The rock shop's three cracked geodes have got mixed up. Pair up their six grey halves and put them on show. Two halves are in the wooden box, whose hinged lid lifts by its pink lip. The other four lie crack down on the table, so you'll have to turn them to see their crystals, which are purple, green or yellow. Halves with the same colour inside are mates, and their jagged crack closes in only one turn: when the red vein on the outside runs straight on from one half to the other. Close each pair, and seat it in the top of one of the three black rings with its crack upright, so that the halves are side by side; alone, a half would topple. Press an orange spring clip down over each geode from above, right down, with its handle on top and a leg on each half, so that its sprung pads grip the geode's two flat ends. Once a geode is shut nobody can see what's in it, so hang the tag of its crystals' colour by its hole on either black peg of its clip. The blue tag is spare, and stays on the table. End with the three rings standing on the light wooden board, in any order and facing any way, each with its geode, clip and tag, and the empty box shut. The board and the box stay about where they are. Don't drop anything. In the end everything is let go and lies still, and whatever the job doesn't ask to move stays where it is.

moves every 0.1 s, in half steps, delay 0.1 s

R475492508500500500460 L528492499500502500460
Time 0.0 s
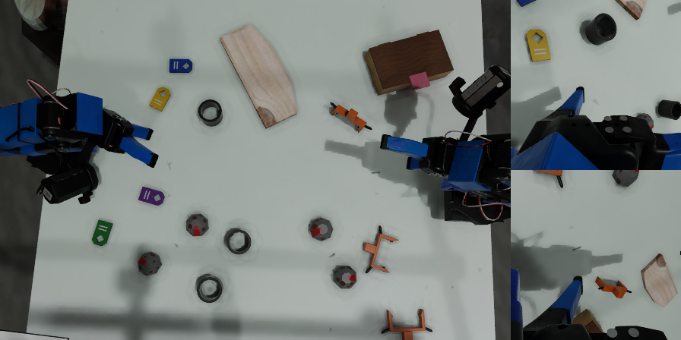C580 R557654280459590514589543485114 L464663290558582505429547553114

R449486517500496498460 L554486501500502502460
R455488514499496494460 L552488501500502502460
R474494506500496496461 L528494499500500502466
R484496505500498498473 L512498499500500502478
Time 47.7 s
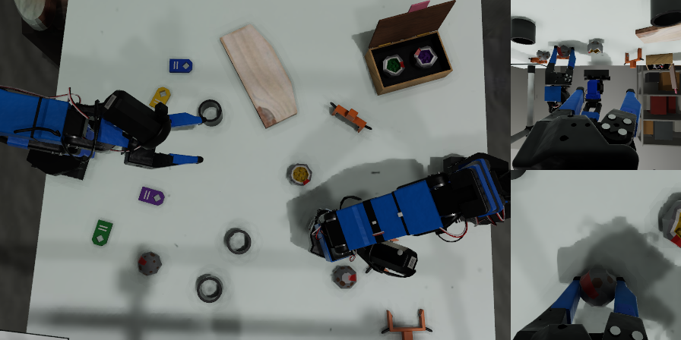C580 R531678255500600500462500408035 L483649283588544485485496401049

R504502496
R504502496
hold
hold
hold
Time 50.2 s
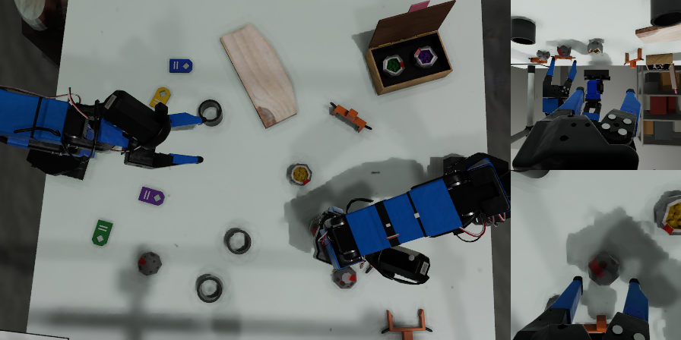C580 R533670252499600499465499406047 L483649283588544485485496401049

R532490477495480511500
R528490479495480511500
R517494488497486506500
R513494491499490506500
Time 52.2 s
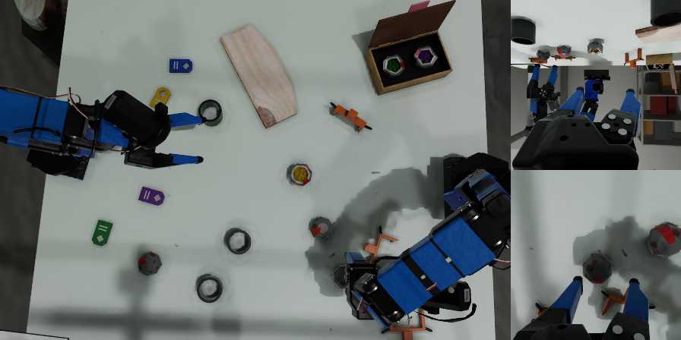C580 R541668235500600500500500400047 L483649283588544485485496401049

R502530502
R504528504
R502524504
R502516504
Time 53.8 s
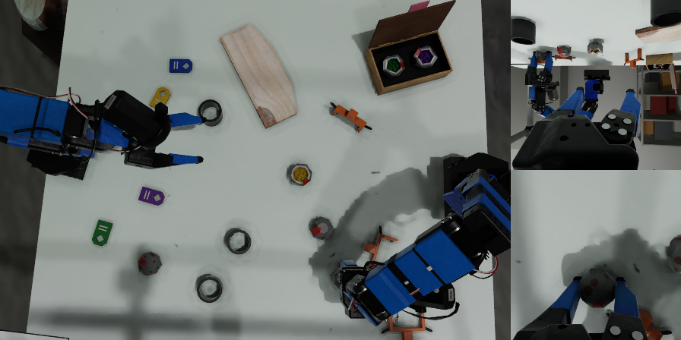C580 R541678234500600500500500400035 L483649283588544485485496401049

R499500508500504500466
R499500506500502500466
R498500504500502500466
R501500506
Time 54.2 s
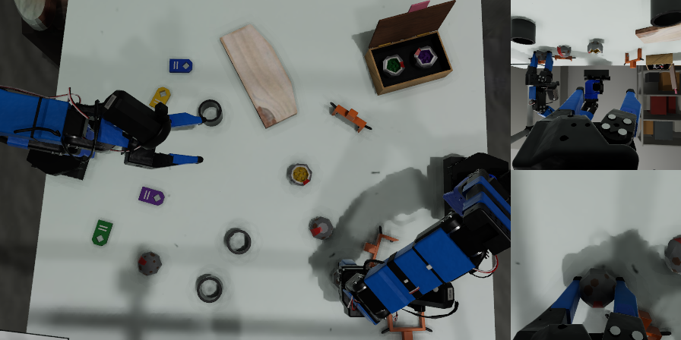C580 R540678235500600500500500400035 L483649283588544485485496401049

R498500504
hold
hold
hold
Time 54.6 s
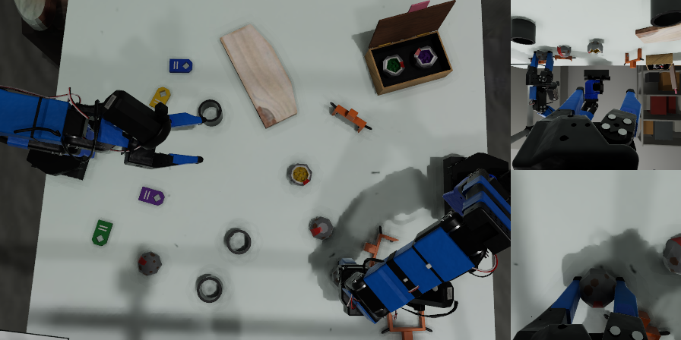C580 R540678235500600500499500400035 L483649283588544485485496401049

R500470502
R500440502498498502490
R490444503489492515490
R487464511484488524490
R485470515483488530490
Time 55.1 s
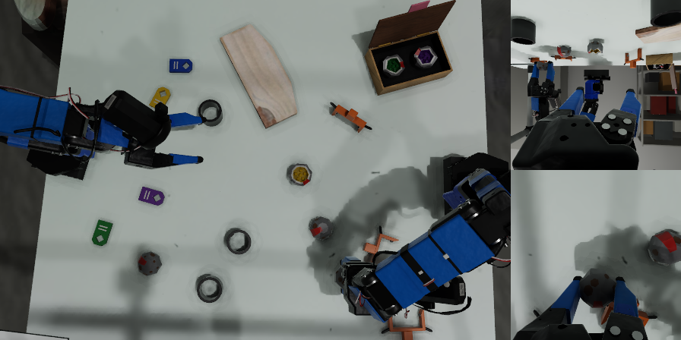C580 R539669237494600495501496400035 L483649283588544485485496401049

R485468515483488532490
R485466515485488533490
R483466516487488535490
R483466516489488535490
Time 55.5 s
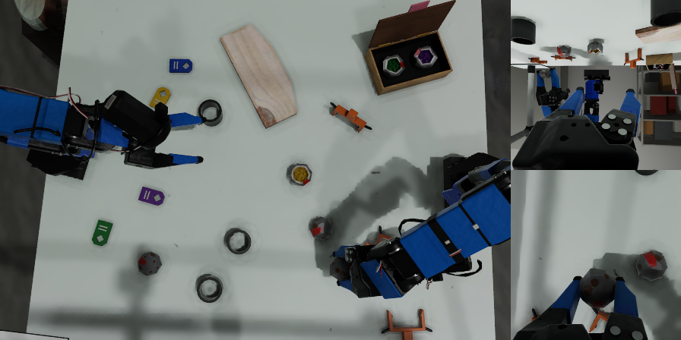C580 R536663240473595482512485402035 L483649283588544485485496401049

R483466516489490535490
R485468515491490537490
R485468515493490537490
R485466515495492537490
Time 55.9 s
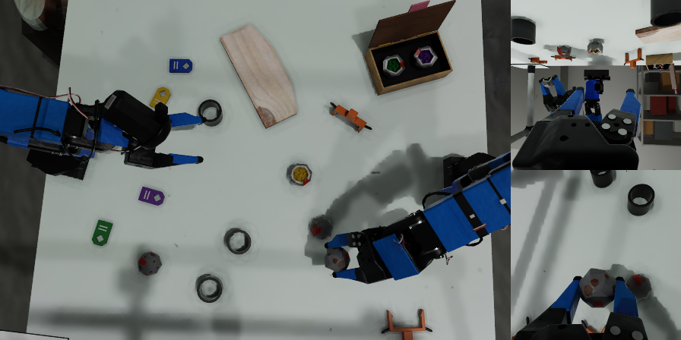C580 R532657243451583473523483404035 L483649283588544485485496401049

R483464514497494538490
R483466514499494538490
R483466516499494538490
R486466517502496540490
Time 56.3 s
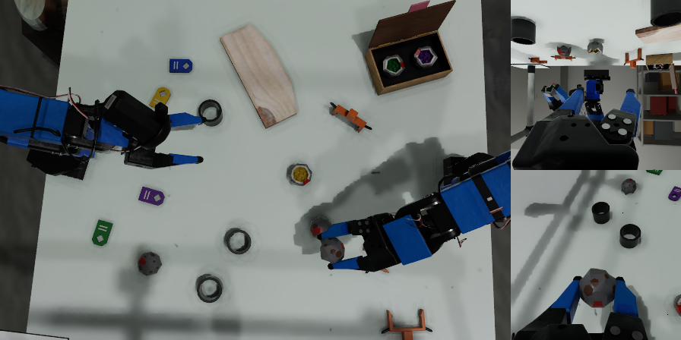C580 R529650247432567469532489406035 L483649283588544485485496401049

R485466515504496540490
R485468515505498538490
R485466515505500538490
R487470515507500537490
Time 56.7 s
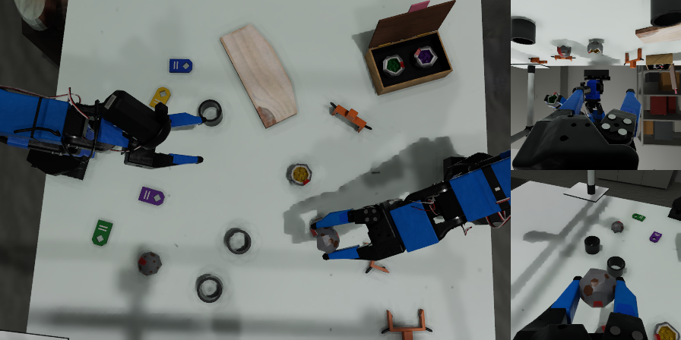C580 R525644250417546469535501406035 L483649283588544485485496401049

R487474515509500535490
R487472517511502535490
R487472517511504535490
R487474515511504533490
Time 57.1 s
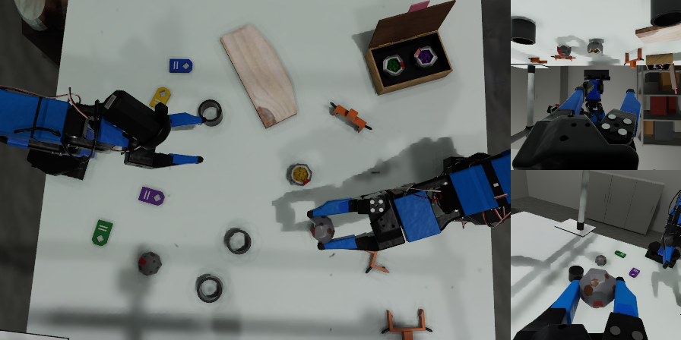C580 R522636254406522472531516406035 L483649283588544485485496401049

R489476515513504533490
R487472515513506533490
R485472513511508533490
R485472513513508533490
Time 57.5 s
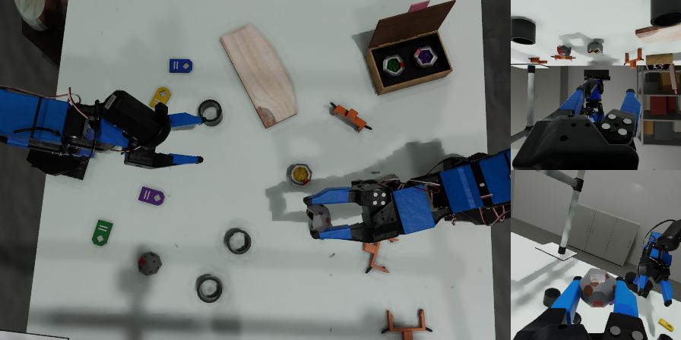C580 R520631257403499477521530407035 L483649283588544485485496401049

R485470513515510533490
R487470513513510533490
R487472515513512533490
R485470515515514533490
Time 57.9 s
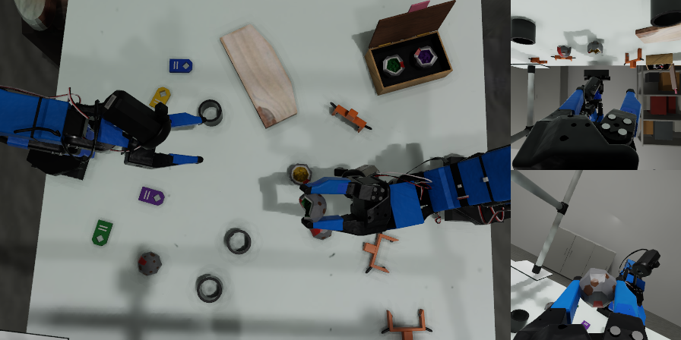C580 R518625260404478483506542410035 L483649283588544485485496401049

R485470515515514535490
R491480509508508521490
R496494502503502506490
R498496498
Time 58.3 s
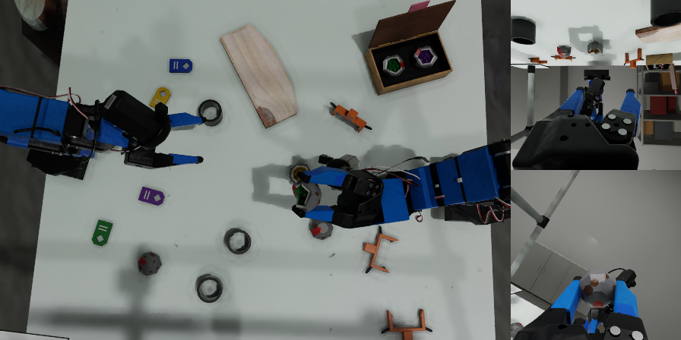C580 R516620263408462488491548413035 L483649283588544485485496401049

R498496498
R498496498
R498496498
hold
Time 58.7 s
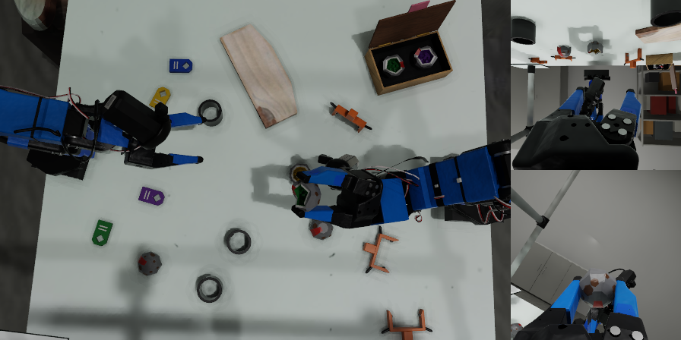C580 R516620263408462488491549413035 L483649283588544485485496401049

hold
hold
R505512489495492486490 L484500475500514504500
R510524479488484473490 L465500451501530508500
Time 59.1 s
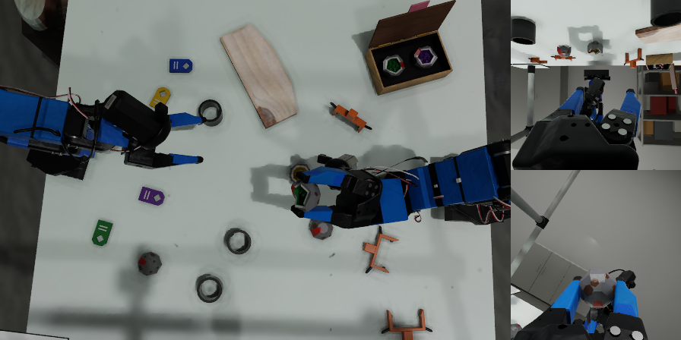C580 R516620263408463488491549413035 L482648281588545483483496402049

R514528479485484467490 L463500445501534510500
R516528480485486467490 L465496447503534508500
R516530482485488467490 L465496449503534506500
R516530482485488467490 L465494449503534506500
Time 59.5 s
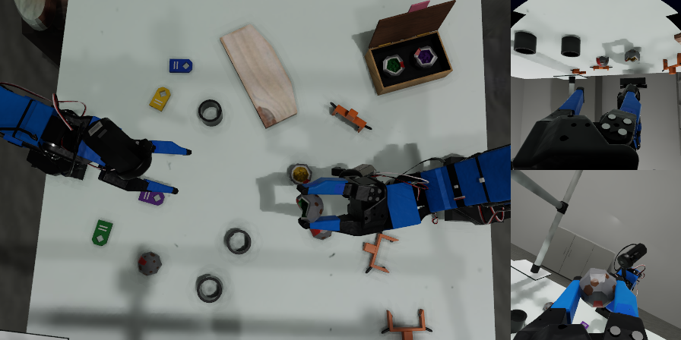C580 R518626260403483482510541409035 L474649270578551463459496409049

R514528483487490467490 L463500451505536510500
R514528483487490467490 L466504453507534509500
R514524481485492469490 L466516453507534507500
R512520481485492469490 L465528451507534507500
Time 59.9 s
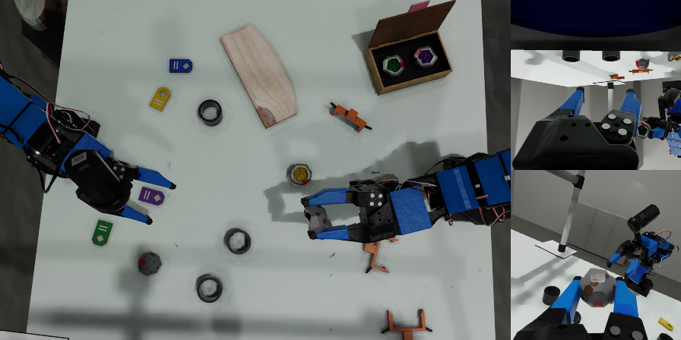C580 R520633256403506476525528407035 L467649260563556446437496423049

R513518485490494473490 L468544459507530505500
R513520487492496475490 L471558466507524505500
R511520487490496477490 L473558470507522505500
R511516487492496479490 L475558472507520505500
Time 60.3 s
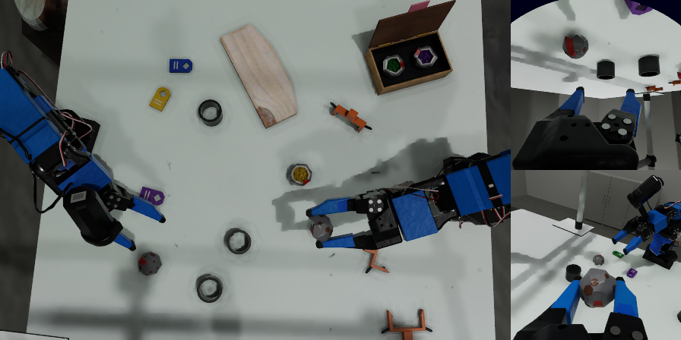C580 R523639254407526472533516407035 L461658251548560436422496438049

R511514485492496477490 L477558470504520504500
R509514487492498479490 L477558470504520504500
R511522485493498472490 L487532485502510502500
R514530483493500465490 L497504494
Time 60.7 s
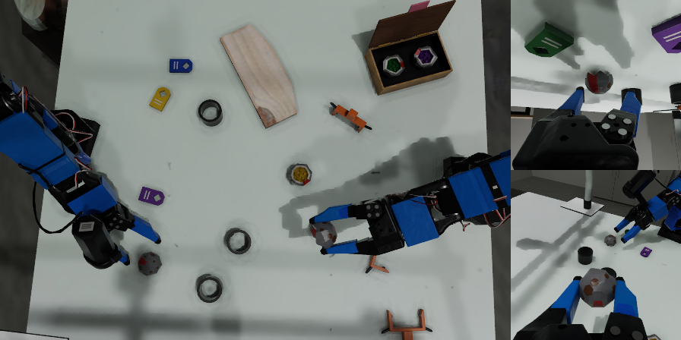C580 R525644251414541470536506407035 L456671245536565433414496449049

R514532481493500463490 L501496494
R514532483495502462490 L502498496
R516530482497502462490 L502496496
R516530480499504462490 L502496496
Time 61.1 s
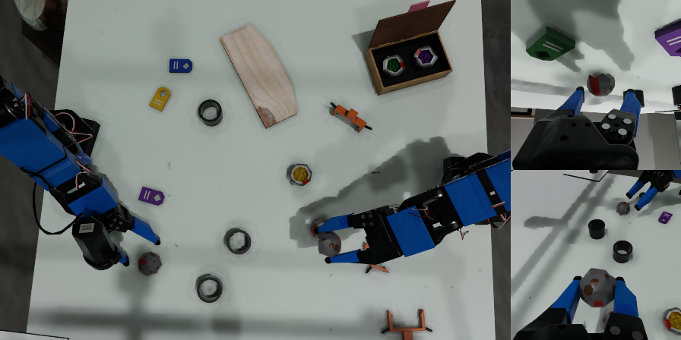C580 R528650248427561469534493406035 L456671245536564433414496450049

R516532480499504462490
R516532482501506464490
R518532482503506464490
R518532482505508463490
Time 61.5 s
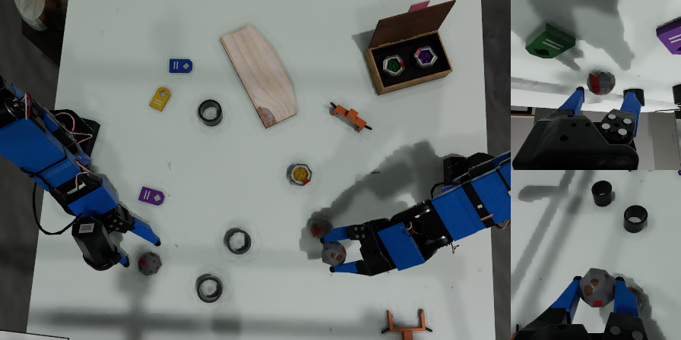C580 R531656245445578471527485405035 L456670245536564432414496450049

R516532482507508463490
R516532482509508463490
R518532482511510465490
R518532482511512467490
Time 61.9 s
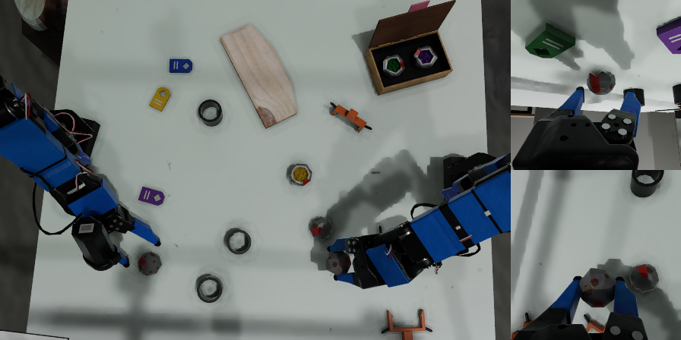C580 R535663241466592479517484403035 L456670245536564432414496450049

R520532482513512467490
R520532482517510466490
R518532482517510468490
R517530486518512472490
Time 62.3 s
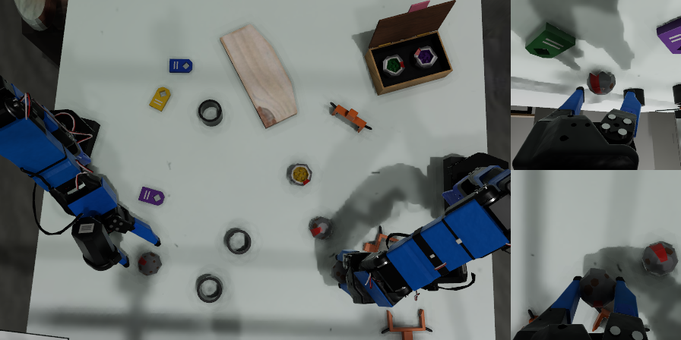C580 R539669238488599491506492401035 L456670245536564432414496450049

R511520491513508483490
R507516493507504491490
R505516493505504493490
R506514495505502493490
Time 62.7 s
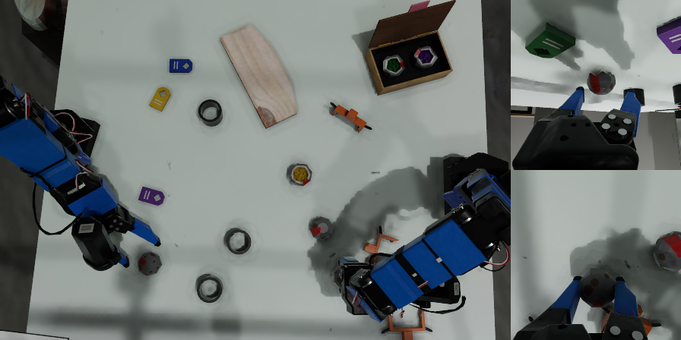C580 R540673236498600498500498400035 L456670245536564432414496450049

R506512499
R506514499
R504516500
R504510500
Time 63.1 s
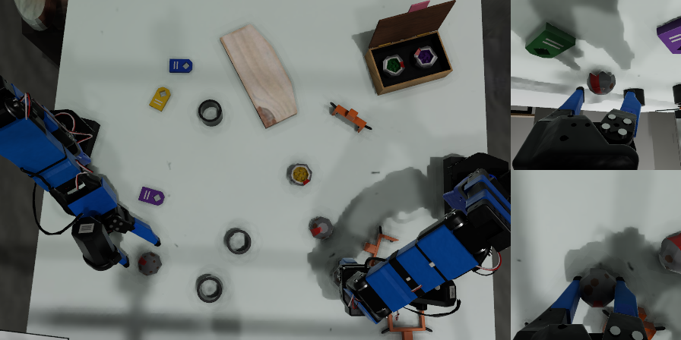C580 R540676236500600500500500400035 L456670245536564432414496450049

R504506500
R504508500
R504506500
R504502500
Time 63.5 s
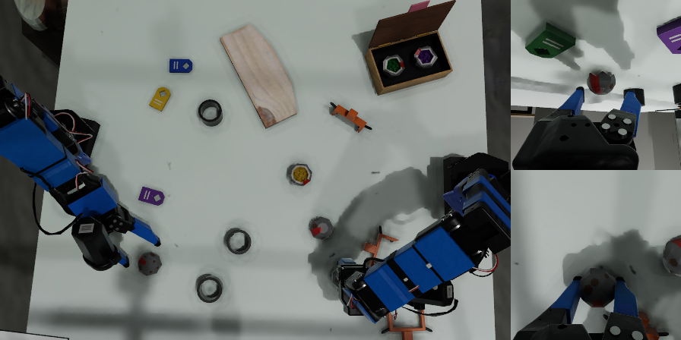C580 R540677235500600500500500400035 L456670245536564432414496450049

R506502501
R504502502
R506502499
R504502502
R504502502
hold
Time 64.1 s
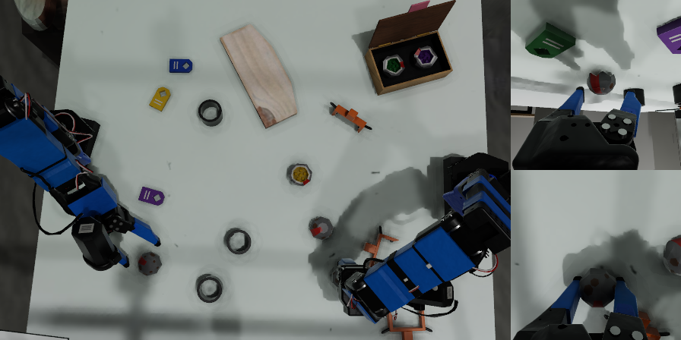C580 R540677235500600499500499400035 L456670245536564432414496450049

R502500500500500500514 L504508500
R500500500500500500514 L508514499502500498500
R502500498500500500512 L511516493
R502500498502500498500 L511514487
L507510491
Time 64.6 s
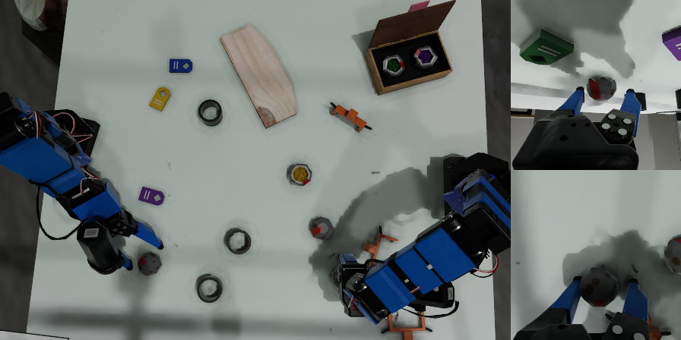C580 R541678235500600500500500400047 L457673243536564432414496450049

L506508495
L507508493
L507510491
L507508493
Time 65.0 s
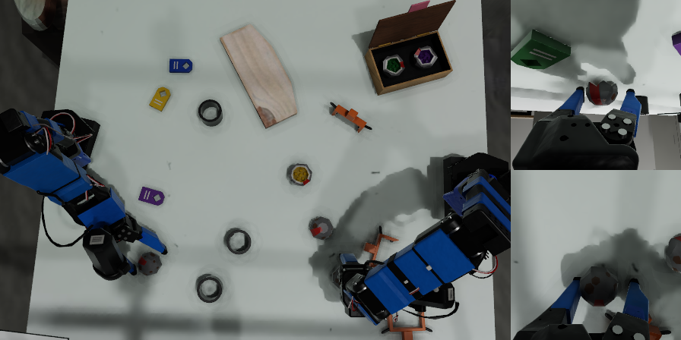C580 R541678235501600500500500400047 L458675241536564432414496450049

L506508495
L506506495
L504504500
hold
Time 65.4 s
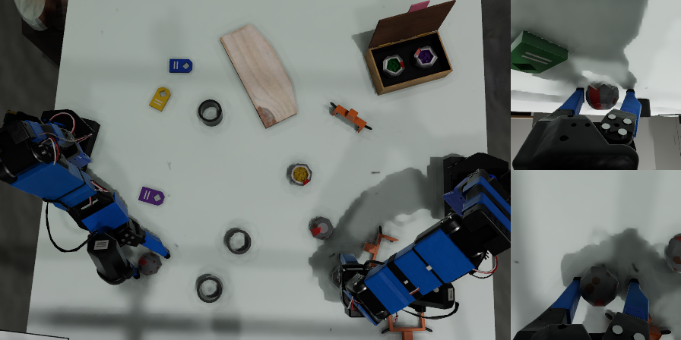C580 R541678235501600500500500400047 L459676240536564432414496450049

hold
hold
R500474498 L504502504502498500460
R500452498498500502500 L504502504502498500460
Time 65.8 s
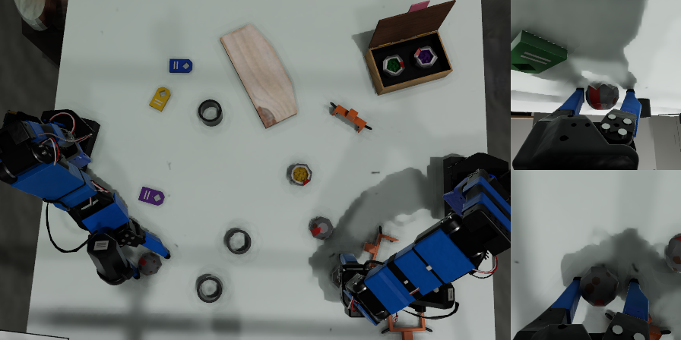C580 R541677235502600502500502400047 L459676240537564432414496450043

R493450495495500507500 L502502504502498500463
R500464500489500513500 L502502504502498500463
R507474505484500520500 L502502504502498500463
R511478509482500522500
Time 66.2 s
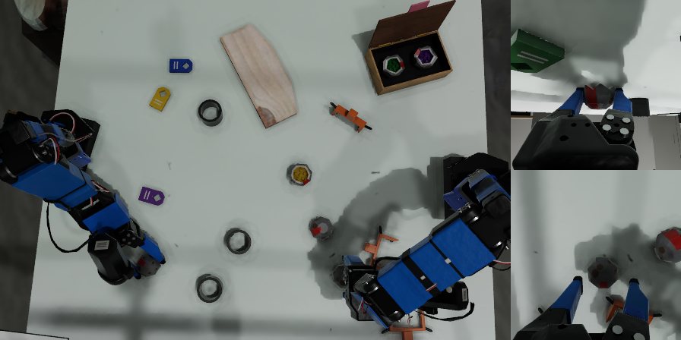C580 R541669235495600496500496400047 L459676240537564432414496450037

R509478507484500520500
R507482505487500517500
R504490502493500511500
R504492502493500509500
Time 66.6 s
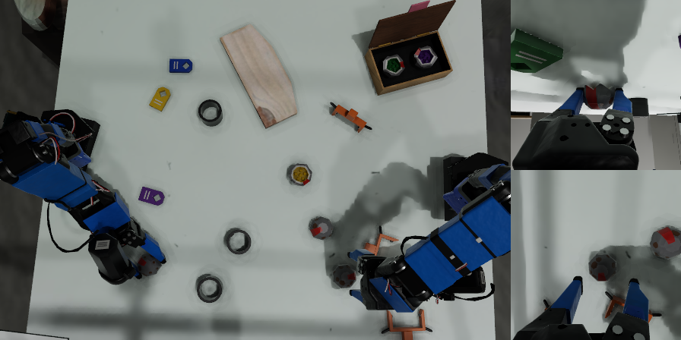C580 R542665236483597485501485401047 L460676240537564432414497449037

R504488504489500513500
R505486506489500513500
R504486504489500513500
R502488502493500511500
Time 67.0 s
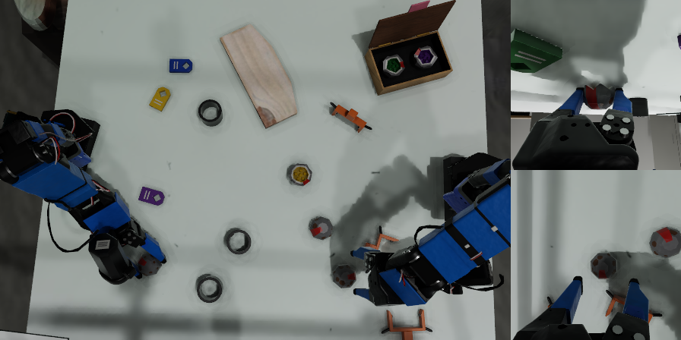C580 R543663236475595479503479402047 L460676240537564432414497449037

R502496502
hold
hold
hold
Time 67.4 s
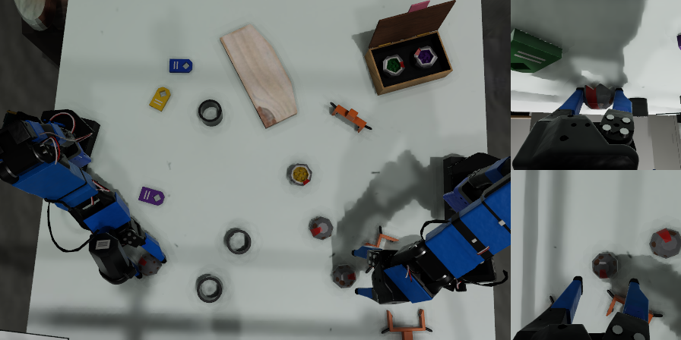C580 R543662236473594477503477403047 L460676240538564433414497449037

R482502524508492503500 L498478500
R460504548518486502500 L496454502502500502490
R460506548518490500500 L498454502
R464506549516488501500 L498476502
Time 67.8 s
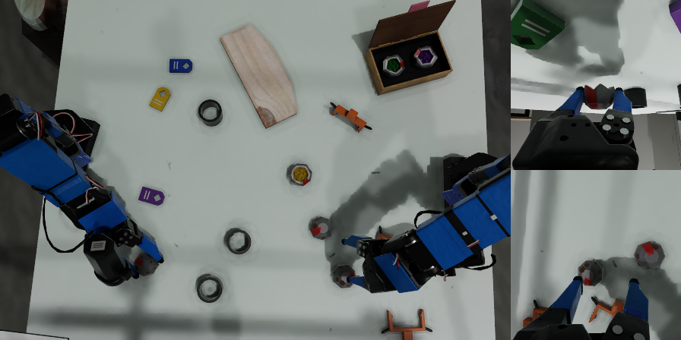C580 R539663242473595482511484402047 L460670240537565433414497449037

R465506559518482498500 L498490502
R472504551516488499500 L498492500
R479504554514490497500 L498486502
R482506566516486495500 L497480506
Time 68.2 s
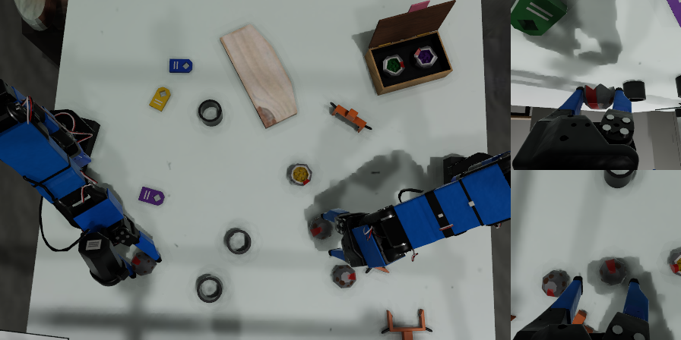C580 R533663252474596490522496403047 L459668241537565434414497449037

R484506568514488495500 L497478508
R494508569513486493500 L499478508
R502508568513484491500 L500474504498498498490
R506508562509488489500 L500474502
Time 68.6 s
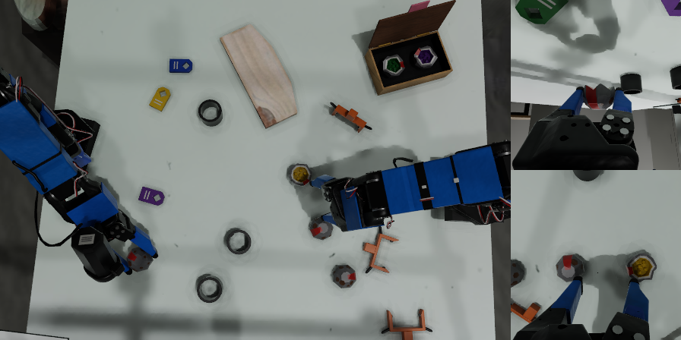C580 R530664266479598497534505406047 L459664243537566434414497448037

R504506540505494493500 L500484500
R505504532504494496500 L502490498
R507502534504490496500 L502492498
R507502532504492496500 L502492496
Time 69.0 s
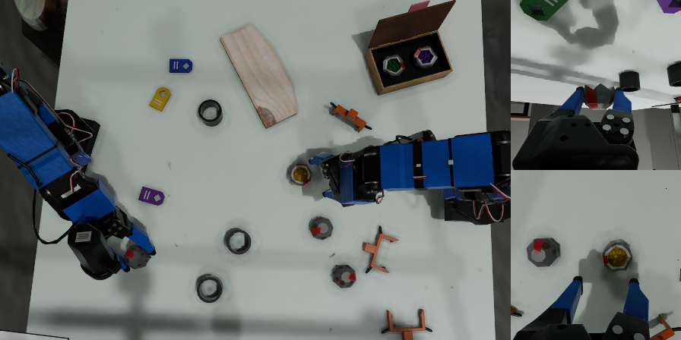C580 R531665274482598501541508409047 L459662243537566435415497448037

R506502526504494496500 L502492496
R506502522502496496500 L502492496
R506502518502496496500 L502494498
R506502518
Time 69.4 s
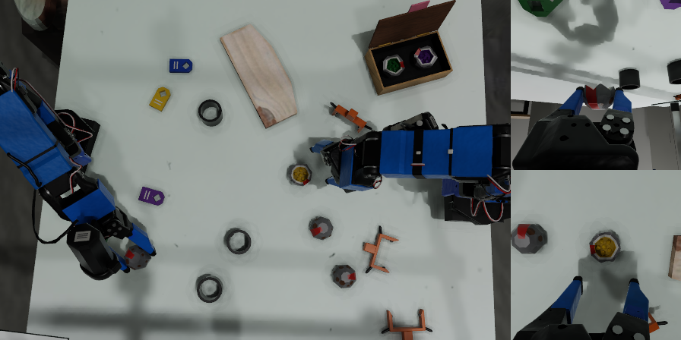C580 R532665279484599502546509411047 L459661243538565434415497448037

R506502518502496498500
R506502518502494498500
R503502514
R503500508
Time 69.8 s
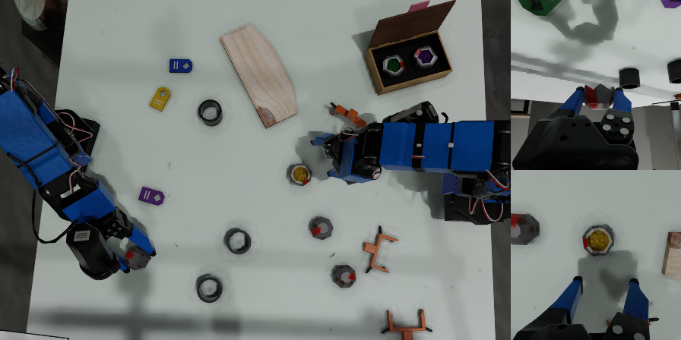C580 R532665282485599503548510413047 L459661243538565434415497448037

R504502504
R502502504
hold
hold
hold
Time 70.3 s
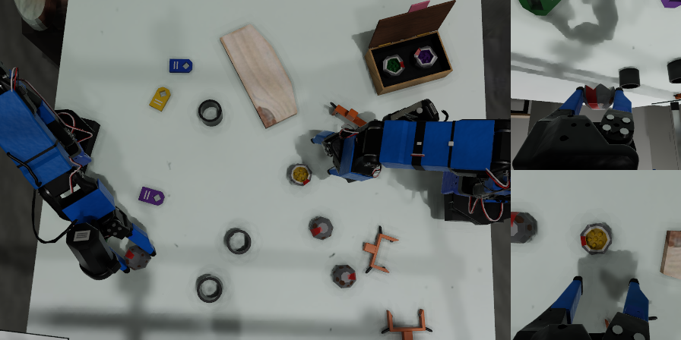C580 R532665282485599503548510413047 L459661243538565434415497448037

hold
hold
hold
hold
